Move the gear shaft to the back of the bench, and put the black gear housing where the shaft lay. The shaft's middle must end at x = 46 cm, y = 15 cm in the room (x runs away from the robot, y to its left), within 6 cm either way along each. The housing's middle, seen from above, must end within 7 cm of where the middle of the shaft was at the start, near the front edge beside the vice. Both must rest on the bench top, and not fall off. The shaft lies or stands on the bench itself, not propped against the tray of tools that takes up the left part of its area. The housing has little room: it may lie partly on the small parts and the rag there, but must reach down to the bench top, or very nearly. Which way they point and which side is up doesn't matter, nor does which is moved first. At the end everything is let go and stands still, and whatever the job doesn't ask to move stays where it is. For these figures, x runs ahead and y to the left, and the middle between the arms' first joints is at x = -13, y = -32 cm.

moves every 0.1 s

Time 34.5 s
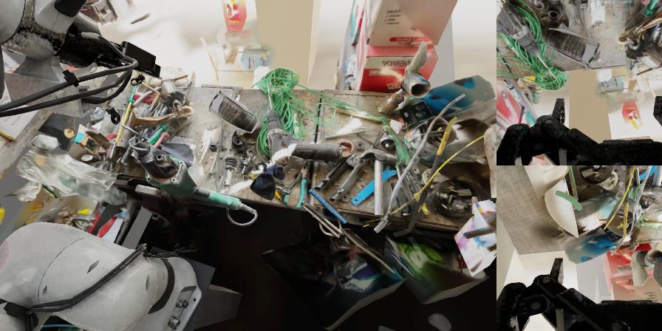C560 R609581291515587546406499533087e544540155 L437579348516586549405500531088e398541201

L506511501495498502464
L512523501489497505464
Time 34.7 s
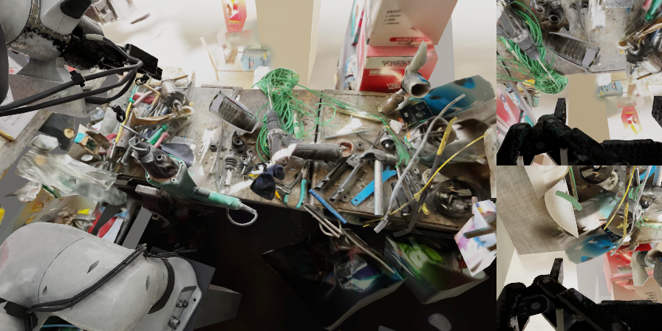C560 R609581291515587546406499533087e544540155 L438582347514588545404500530080e399538203

L523539505481495509467
L529547506476493510477
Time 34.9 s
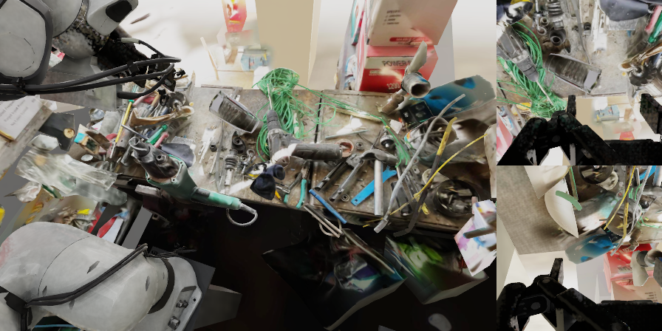C560 R609581291515587546406499533087e544540155 L442592348506595531403498526062e403529213

L533554507472492511486
L533554507472492511495
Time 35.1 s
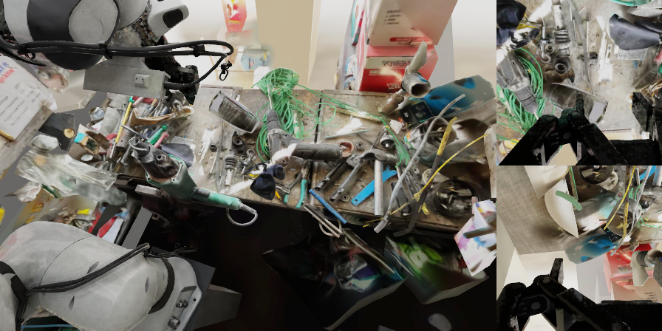C560 R609581291515587546406499533087e544540155 L449604349496599510402494521052e411518231

L533554506472492512500
L533554506472492512500
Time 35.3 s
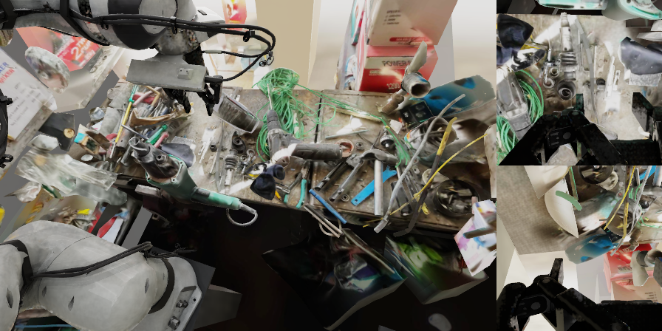C560 R609581291515587546406499533087e544540155 L456617349487599489402489516052e420513251

L530555504474493511500
L526555503476493509500
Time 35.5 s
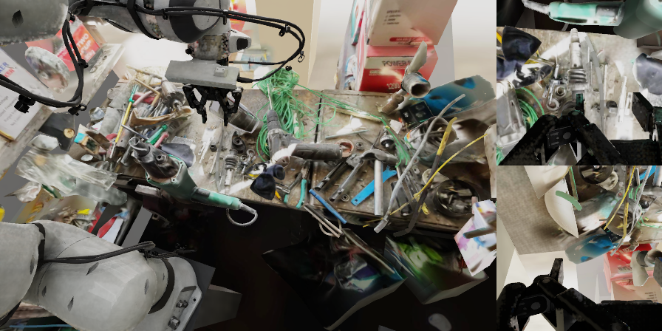C560 R609581291515587546406499533087e544540155 L461629350481593469402484514052e428514272

L517553496483495507500
L509551492489497505500
